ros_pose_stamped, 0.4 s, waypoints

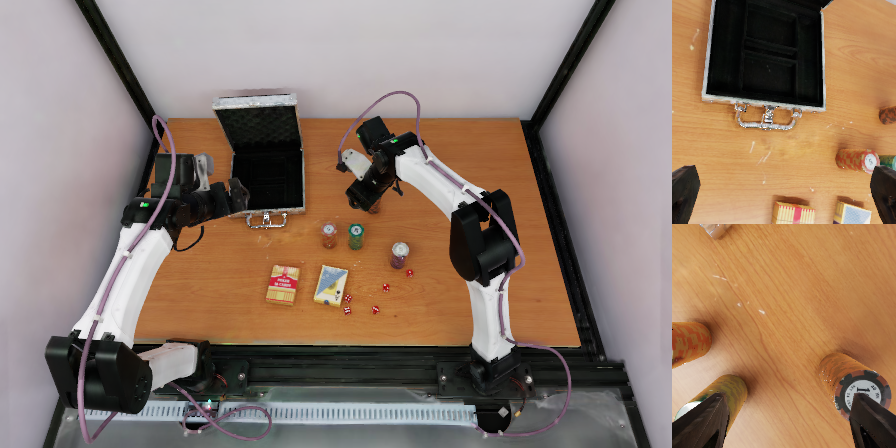R 411 -46 115, 20 30 -93, 80 -60 -2, 62. L 324 248 222, 62 -24 -75, 9 -92 37, 89. Camera -172 -6 965, 51 2 -86, 1 -100 -2
right_pose: {position: {x: 0.4106, y: -0.0463, z: 0.1155}, orientation: {x: -0.879, y: -0.440, z: -0.159, w: 0.092}}
right_gripper: {position: 0.0618}
left_pose: {position: {x: 0.3242, y: 0.2484, z: 0.2222}, orientation: {x: 0.929, y: 0.103, z: 0.315, w: 0.166}}
left_gripper: {position: 0.0890}

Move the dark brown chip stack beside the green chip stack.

right_pose: {position: {x: 0.4417, y: -0.0903, z: 0.1200}, orientation: {x: -0.922, y: -0.338, z: -0.180, w: 0.060}}
right_gripper: {position: 0.0665}
left_pose: {position: {x: 0.3243, y: 0.2483, z: 0.2224}, orientation: {x: 0.929, y: 0.103, z: 0.315, w: 0.166}}
